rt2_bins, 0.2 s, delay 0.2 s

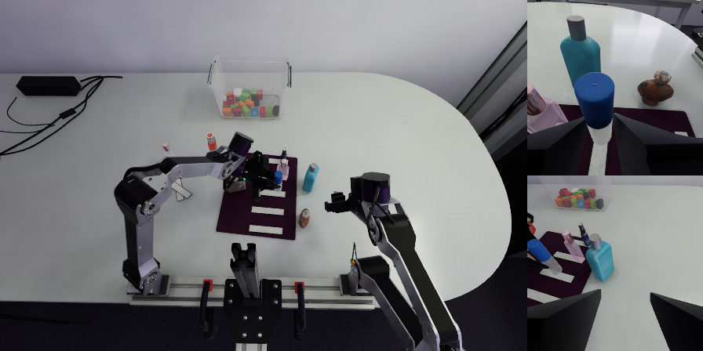R 225 -256 169, 70 11 -71, 16 -99 0, 50. L 305 -68 85, 2 -78 -62, -100 -1 -2, 25. Camera -135 -35 884, 50 1 -86, 0 -100 -1

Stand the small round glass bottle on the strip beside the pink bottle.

0 128 128 128 128 128 128 109 128 127 121 128 128 128 255
